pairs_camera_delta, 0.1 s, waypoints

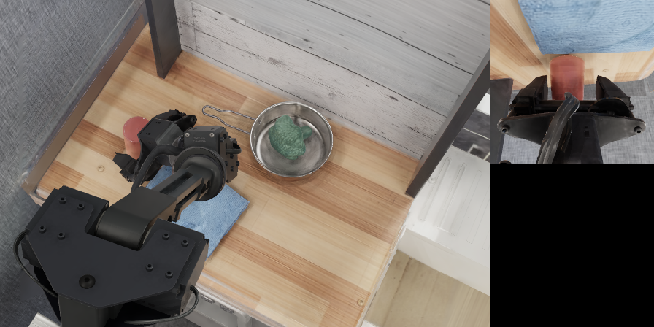R -117 -23 798, -58 -14 80, -61 72 -32, 55. Camera 766, 0 -38 -93

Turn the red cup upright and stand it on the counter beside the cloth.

position x=+1 y=-2 z=+3 rotation rx=+0.9 ry=+1.7 rz=+0.1 grip=+1
